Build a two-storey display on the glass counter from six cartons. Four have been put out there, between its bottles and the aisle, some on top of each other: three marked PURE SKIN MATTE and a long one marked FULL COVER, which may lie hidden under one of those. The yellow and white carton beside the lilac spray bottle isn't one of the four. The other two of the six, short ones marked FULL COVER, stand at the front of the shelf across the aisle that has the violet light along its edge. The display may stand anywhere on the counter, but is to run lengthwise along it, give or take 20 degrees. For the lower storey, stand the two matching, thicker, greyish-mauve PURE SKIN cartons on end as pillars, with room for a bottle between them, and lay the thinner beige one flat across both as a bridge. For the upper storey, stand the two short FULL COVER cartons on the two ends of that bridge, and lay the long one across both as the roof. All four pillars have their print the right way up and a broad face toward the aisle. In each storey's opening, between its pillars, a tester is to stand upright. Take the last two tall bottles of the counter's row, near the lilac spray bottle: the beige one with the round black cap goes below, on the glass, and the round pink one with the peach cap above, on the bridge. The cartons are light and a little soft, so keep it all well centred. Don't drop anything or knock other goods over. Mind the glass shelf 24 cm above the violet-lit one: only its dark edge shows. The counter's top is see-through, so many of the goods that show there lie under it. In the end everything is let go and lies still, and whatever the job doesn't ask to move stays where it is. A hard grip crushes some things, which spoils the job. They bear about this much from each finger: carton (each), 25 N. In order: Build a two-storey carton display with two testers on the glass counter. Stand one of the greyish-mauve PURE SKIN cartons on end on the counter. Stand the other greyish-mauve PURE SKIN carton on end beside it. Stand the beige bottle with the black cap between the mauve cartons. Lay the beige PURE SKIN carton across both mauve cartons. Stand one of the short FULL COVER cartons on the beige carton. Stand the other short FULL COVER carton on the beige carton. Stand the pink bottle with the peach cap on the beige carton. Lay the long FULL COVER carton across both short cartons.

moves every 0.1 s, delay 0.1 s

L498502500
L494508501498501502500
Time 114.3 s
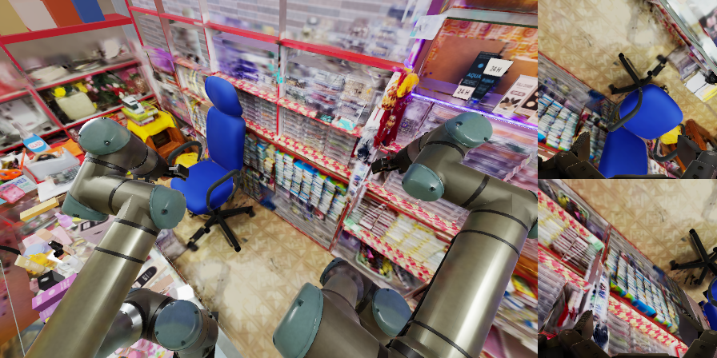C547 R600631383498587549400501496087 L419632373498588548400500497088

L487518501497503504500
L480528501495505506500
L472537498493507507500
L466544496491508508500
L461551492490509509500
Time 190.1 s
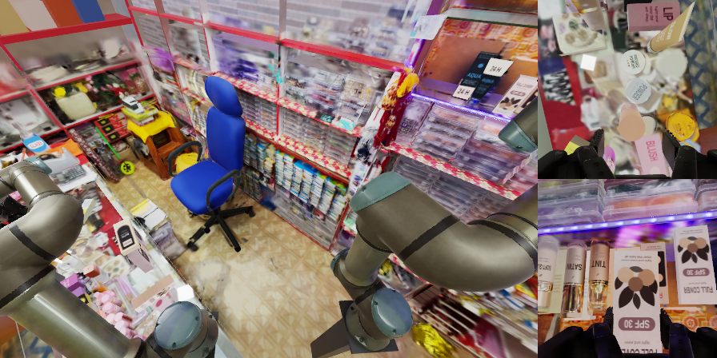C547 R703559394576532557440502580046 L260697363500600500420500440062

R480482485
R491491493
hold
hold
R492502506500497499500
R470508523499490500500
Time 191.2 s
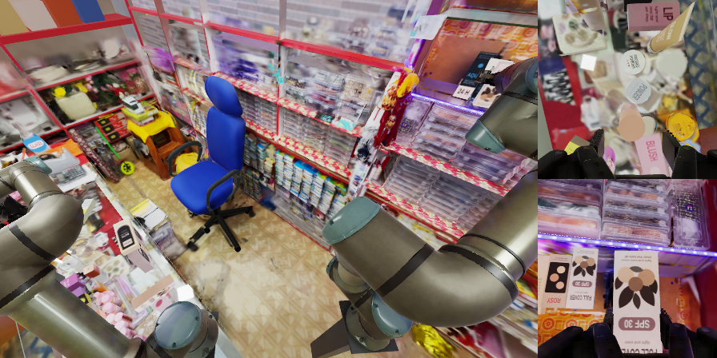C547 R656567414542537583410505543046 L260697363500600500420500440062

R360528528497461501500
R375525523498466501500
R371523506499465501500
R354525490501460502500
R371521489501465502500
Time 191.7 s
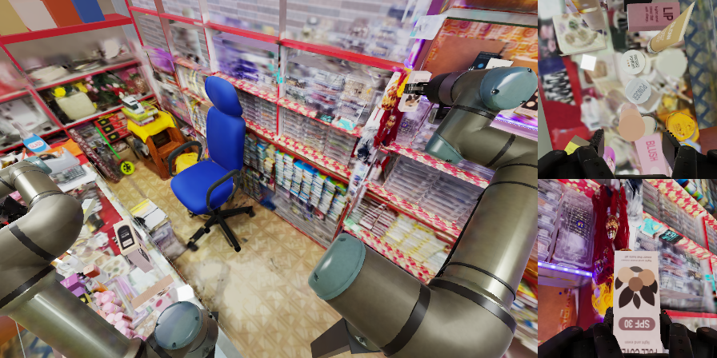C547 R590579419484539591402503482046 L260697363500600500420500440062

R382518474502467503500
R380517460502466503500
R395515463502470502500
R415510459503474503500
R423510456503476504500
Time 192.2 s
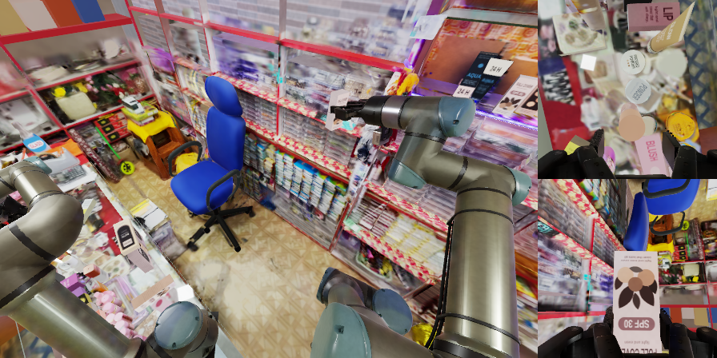C547 R551585407449536578416501445046 L260697363500600500420500440062

R413510446504472505500
R449506465502484503500
R479502484501493501500
R495501496
hold
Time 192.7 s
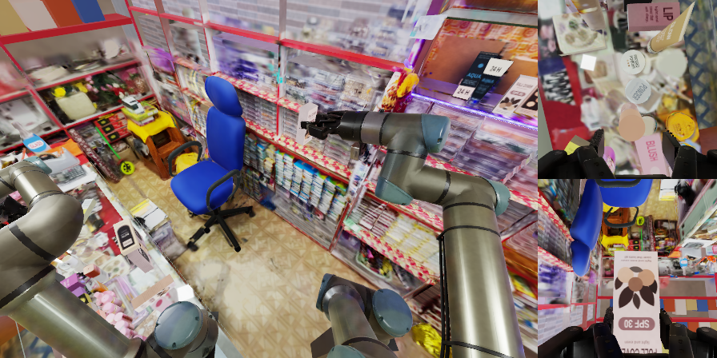C547 R527587392429531564433500426046 L260697363500600500420500440062

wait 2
R499499501
R495496504500497500500
R489491509500494500500
R482487515500491500500
R475485520500489500500
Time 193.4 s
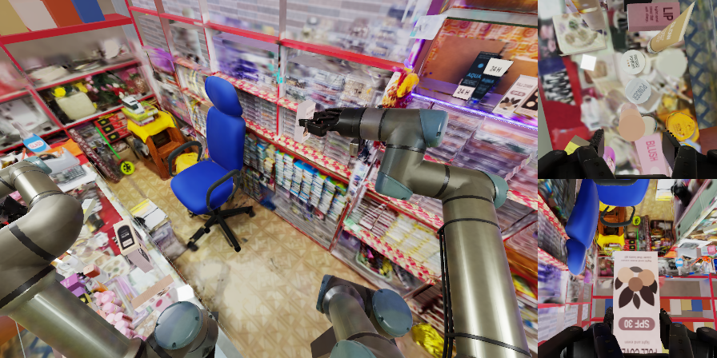C547 R524585394426531559438500422046 L260697363500600500420500440062

R467484526500486500500
R458486530500484499500
R448489534500482499500
R437495536500481499500
R426501537500479500500
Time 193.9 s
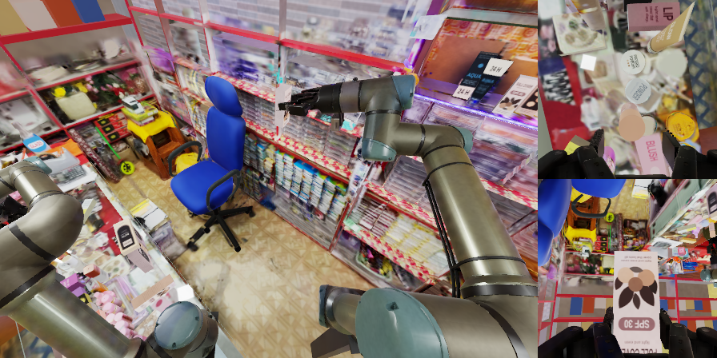C547 R500579410412532536462500407046 L260697363500600500420500440062

R414510534500478500500
R402519530500477500500
R390530523500477500500
R381541513500476500500
R375551501500476500500
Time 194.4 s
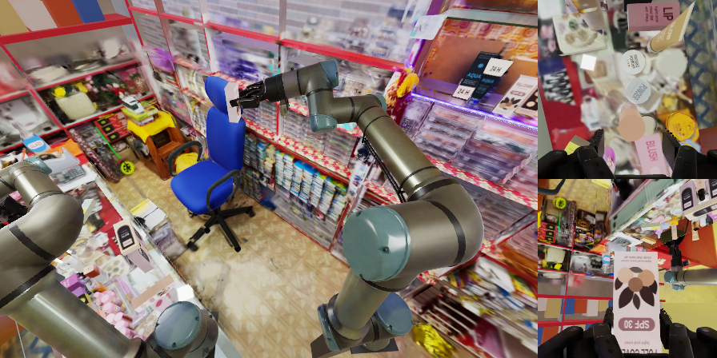C547 R458589420405532506494500400046 L260697363500600500420500440062

R371560487500476500500
R370569473500477500500
R373575458500478500500
R379579446500479500500
R388581436499480500500
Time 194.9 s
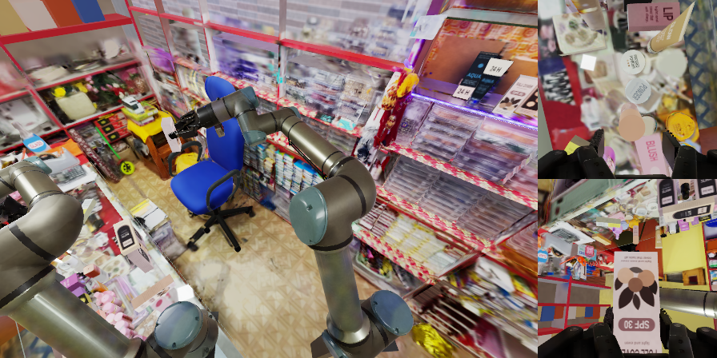C547 R395623403411532469533500406046 L260697363500600500420500440062

R400580429500481501500
R412577425500482501500
R427571427500484500500
R441562433499487500500
R456551443500490500500
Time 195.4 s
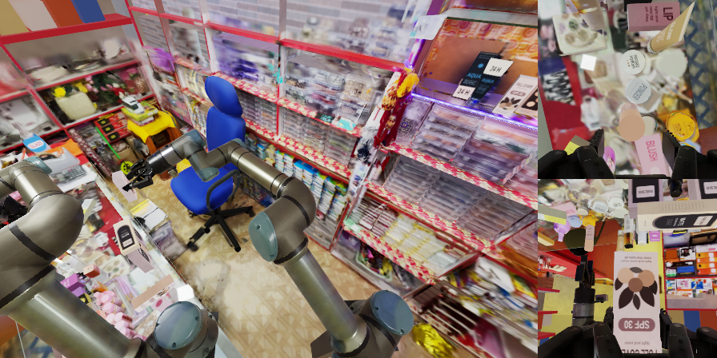C547 R360656371421531447556500417046 L260697363500600500420500440062

R469539455500493500500
R482523472500495500500
R492511488
R498503497
R499502499
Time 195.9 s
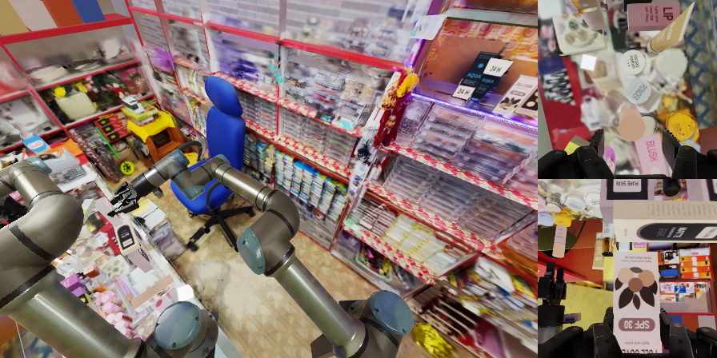C547 R354663361424531443560500420046 L260697363500600500420500440062

hold
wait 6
R500506501
R500511502
R500516502500500501500
R501517502
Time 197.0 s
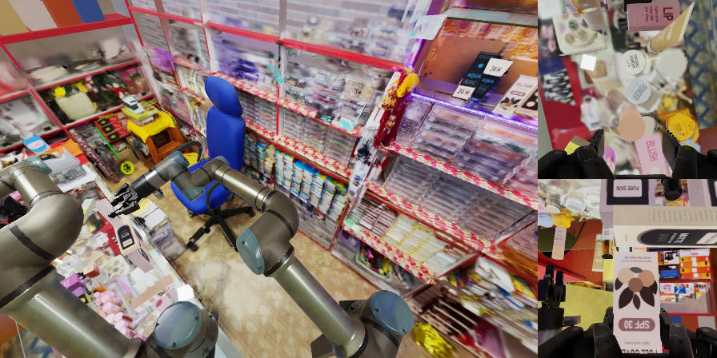C547 R354667361424531442561500420046 L260697363500600500420500440062

R501513501
R501509501
R500506501
R500506501
R500504501
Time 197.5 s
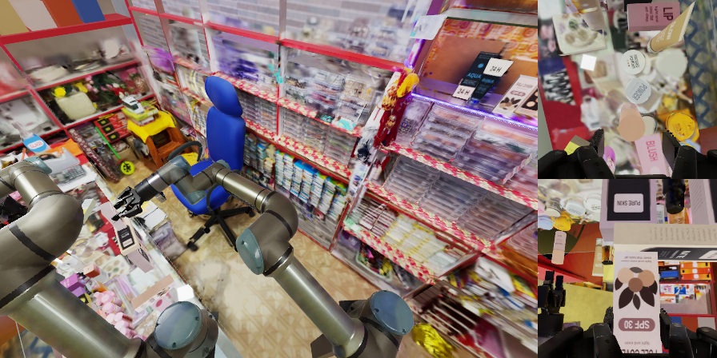C547 R354671361424530442561500420046 L260697363500600500420500440062

hold
R501501500500500500518
R501501500500500500518
R501501500500500500517
R500497501500500500506
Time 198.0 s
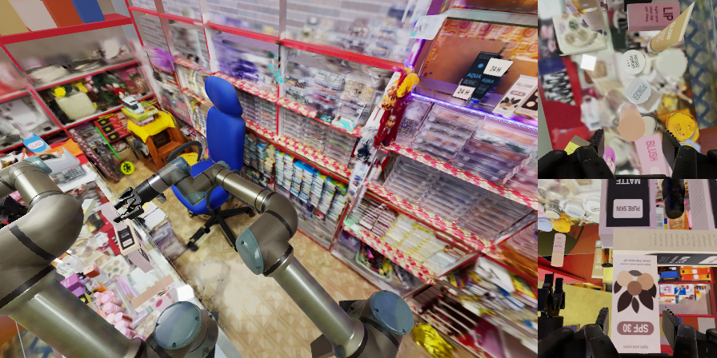C547 R354672361424530442561500420064 L260697363500600500420500440062

R500497501
R500498500
hold
hold
hold
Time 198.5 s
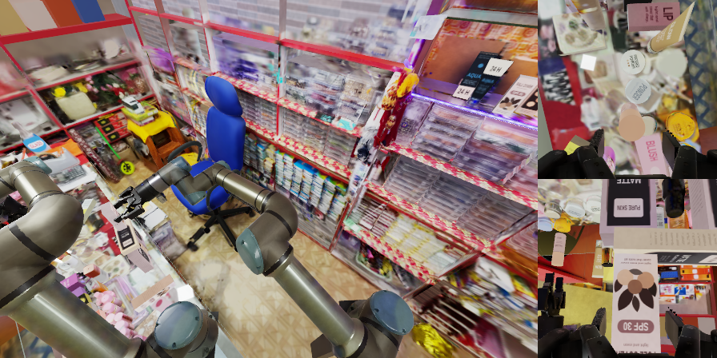C547 R354672362424530442561500420064 L260697363500600500420500440062

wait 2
R505495504
R510490508
R517483513
R519481515
R522479516500500500505
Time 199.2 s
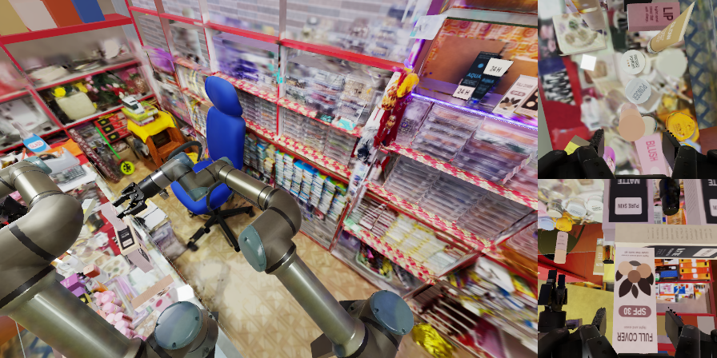C547 R360665366424530442561500420064 L260697363500600500420500440062

R522479516500500500505
R514487511500500500505
R506495505
hold
R500503500
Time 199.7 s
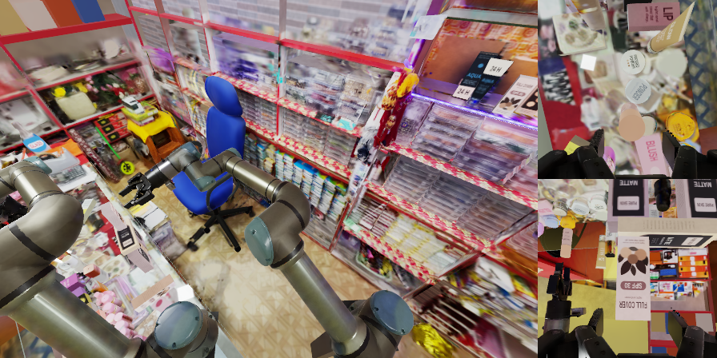C547 R364661369424530442561500420069 L260697363500600500420500440062

hold
hold
R503498504
R511488515500502500500
R525472531500506500500
R540454546500510500500
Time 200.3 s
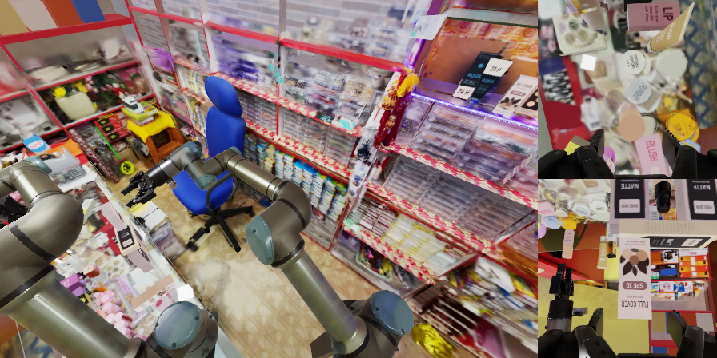C547 R368657374423530444559500419069 L260697363500600500420500440062

R556442558500513500500
R571433564501515499500
R587425567501518499500
R600421563501520499500
R612419557500522500500
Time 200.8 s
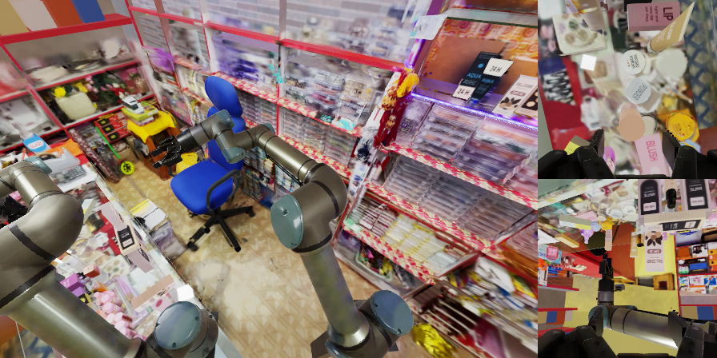C547 R401627403412531465536500407069 L260697363500600500420500440062

R621421547500523499500
R627425535500524499500
R630433520500525499500
R628441506500526500500
R622451493500526500500
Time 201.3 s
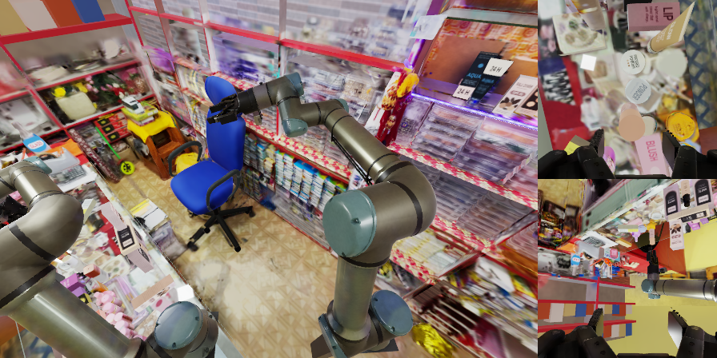C547 R464591418405532505494500400069 L260697363500600500420500440062

R613461482500526500500
R603473473500525500500
R592483467500524500500
R579492464501523500500
R566500464500522500500
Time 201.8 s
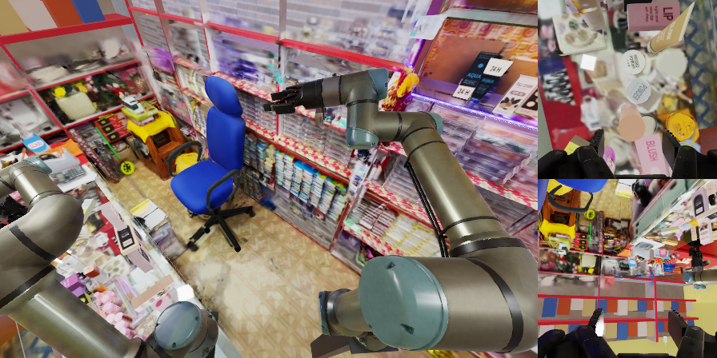C547 R508582405414532541457500410069 L260697363500600500420500440062

R555506467500520501500
R545510470500518501500
R535513475500515501500
R526513480500512500500
R518511486500509500500
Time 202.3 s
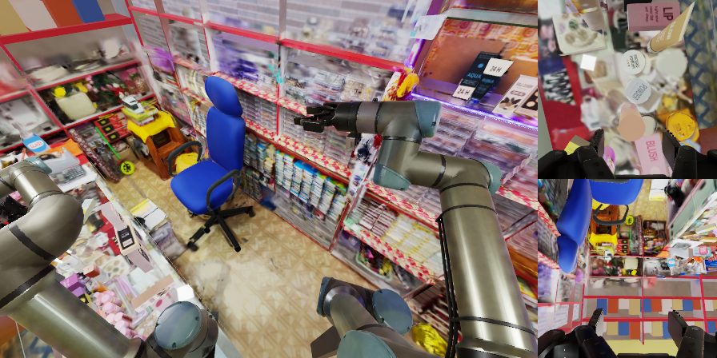C547 R525586393427531561436500423069 L260697363500600500420500440062

R511507492500506500500
R505503497
hold
hold
hold
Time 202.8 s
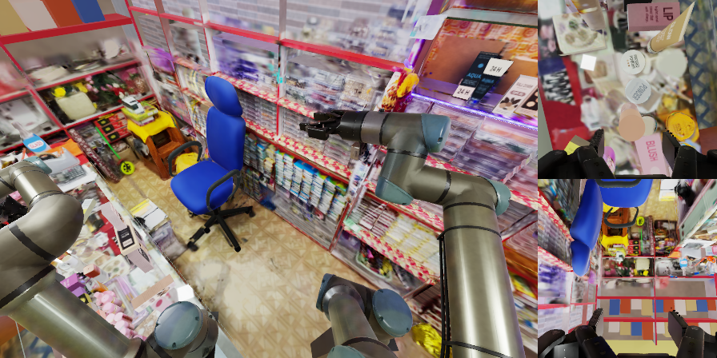C547 R527587392429531564433500426069 L260697363500600500420500440062

hold
R510500508500503500500
R538500530499512498500
R582499558497525497500
R630496577496538496500
R597496552497528498500
R622494548498533498500
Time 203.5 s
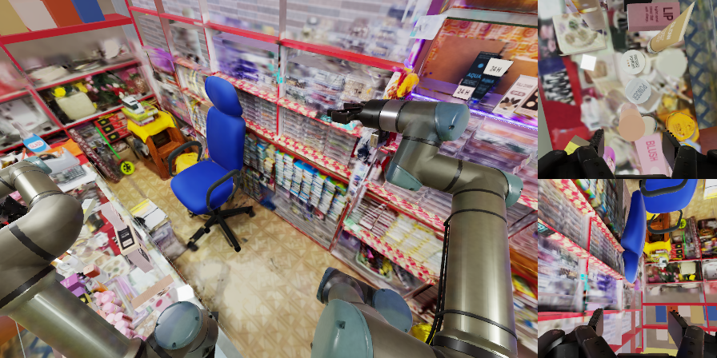C547 R564586415459536584410501456069 L260697363500600500420500440062

R661490542499541498500
R643492535499536498500
R651490514500537499500
R670487495502543500500
R651488493502537500500
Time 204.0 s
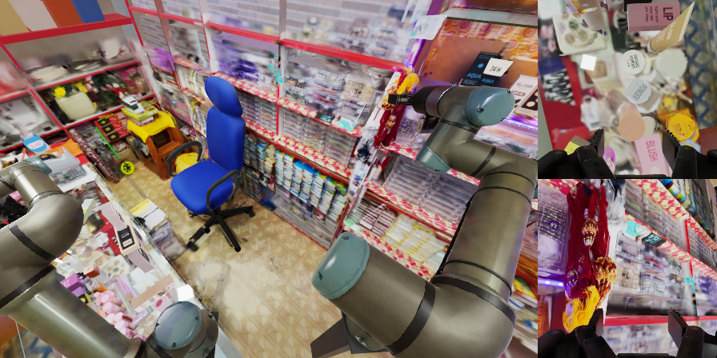C547 R640582425521537591402502522069 L260697363500600500420500440062

R633489476504533500500
R628488463504532499500
R612489466504529500500
R577492468503521500500
R548495478503513500500
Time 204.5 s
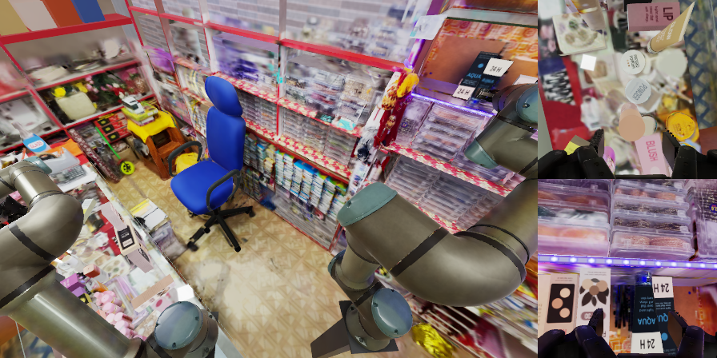C547 R682578414553533578417501556069 L260697363500600500420500440062

R540496481502510499500
R509499496
hold
hold
hold
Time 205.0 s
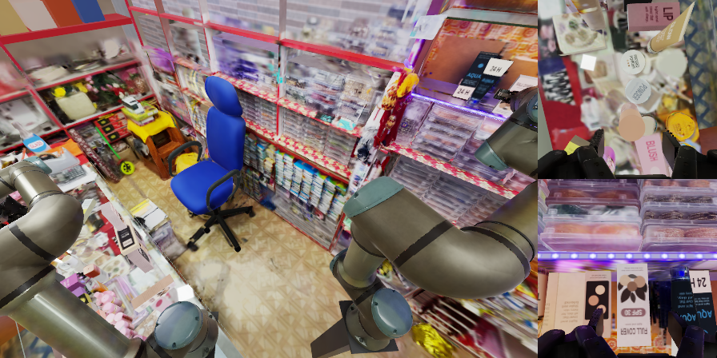C547 R693577410560531574422500563069 L260697363500600500420500440062

R503501505
R506502510500501500500
R509503514499502500500
R509503514
R510503513499501499500
R509503513
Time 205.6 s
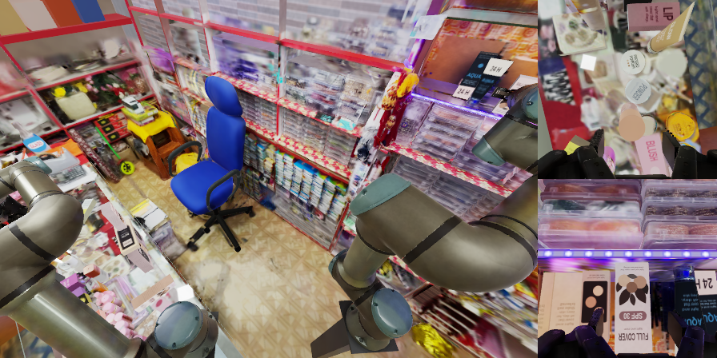C547 R696578416562531572424501565069 L260697363500600500420500440062

R510502513500501499500
R510501513500502499500
R511501513
R510500513
R511500513
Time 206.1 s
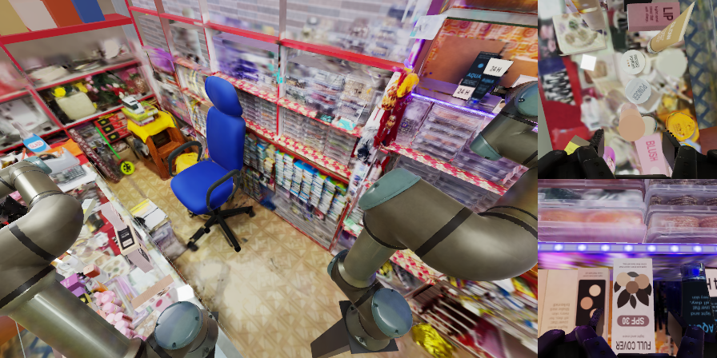C547 R701579421563531571425502566069 L260697363500600500420500440062

R510500512
R509500511
R507500509
R505500506
R504501504
